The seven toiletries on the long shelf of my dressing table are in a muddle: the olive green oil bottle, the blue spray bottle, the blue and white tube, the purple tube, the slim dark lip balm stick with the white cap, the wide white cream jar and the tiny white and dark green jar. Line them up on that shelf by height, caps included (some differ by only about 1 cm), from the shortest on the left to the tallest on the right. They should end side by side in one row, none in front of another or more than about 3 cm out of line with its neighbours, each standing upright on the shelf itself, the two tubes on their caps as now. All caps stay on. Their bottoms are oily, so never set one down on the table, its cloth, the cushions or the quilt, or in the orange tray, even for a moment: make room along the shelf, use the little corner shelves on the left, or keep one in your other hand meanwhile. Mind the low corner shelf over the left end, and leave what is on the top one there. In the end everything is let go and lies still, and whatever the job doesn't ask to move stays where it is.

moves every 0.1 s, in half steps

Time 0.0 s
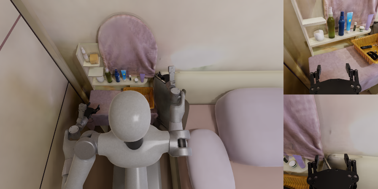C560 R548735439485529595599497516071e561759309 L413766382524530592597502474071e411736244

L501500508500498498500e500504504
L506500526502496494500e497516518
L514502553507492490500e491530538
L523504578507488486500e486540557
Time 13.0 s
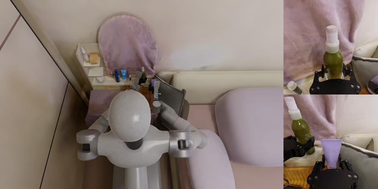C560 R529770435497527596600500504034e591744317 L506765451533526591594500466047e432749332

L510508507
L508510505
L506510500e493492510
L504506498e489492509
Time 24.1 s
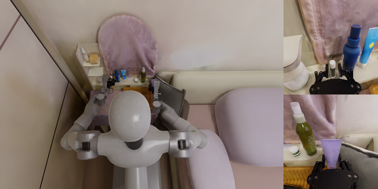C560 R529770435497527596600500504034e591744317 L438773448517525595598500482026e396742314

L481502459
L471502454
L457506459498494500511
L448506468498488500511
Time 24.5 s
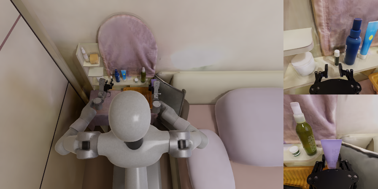C560 R529770435497527596600500504034e591744317 L432774440514526596599500485033e391740307

L443504478500484500521
L443506482500482500515
L447506488500484500523
L454504493500488500516
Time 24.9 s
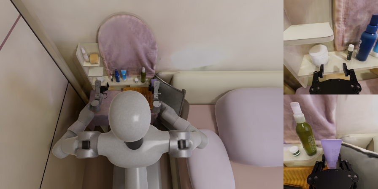C560 R529770435497527596600500504034e591744317 L422775437504526597600500496058e389740302

L462502495500490500510
L476502496500492500500
L480502499500496500506
L480502499500498500506
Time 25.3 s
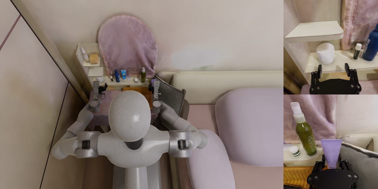C560 R529770435497527596600500504034e591744317 L417776436499526597600500501067e389739301

L478502499
L482502499500496500500
L482500501
L484500501
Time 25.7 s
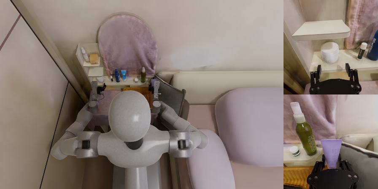C560 R529770435497527596600500504034e591744317 L413776436498526597600500502069e388739301

L484500499
L488500499
L494500500
hold
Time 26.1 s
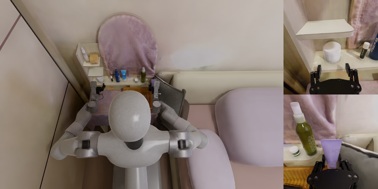C560 R529770435497527596600500504034e591744317 L412776436498526597600500502069e388739301

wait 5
L499504522
L499508542
L502504552
L502500552
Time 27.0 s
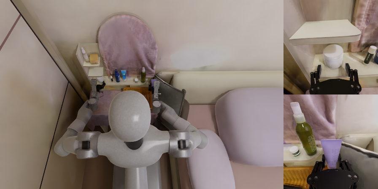C560 R529770435497527596600500504034e591744317 L411778444497526597600500503069e391740306

L503496548
L501496542
L502498534
L503500518
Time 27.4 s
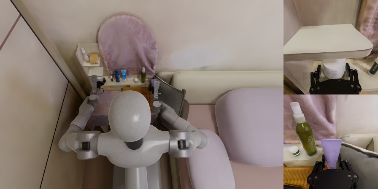C560 R529770435497527596600500504034e591744317 L411777451497526597600500503069e394741313

L503500512
L503500514
L503498512
L503500508
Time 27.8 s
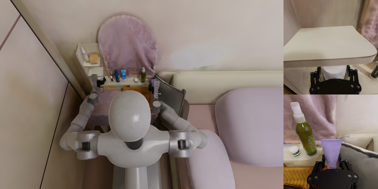C560 R529770435497527596600500504034e591744317 L411777453497526597600500503069e395741314

L504502504500500500480
L504500502500500500480
L502500500500500500486
L502500500500500500488
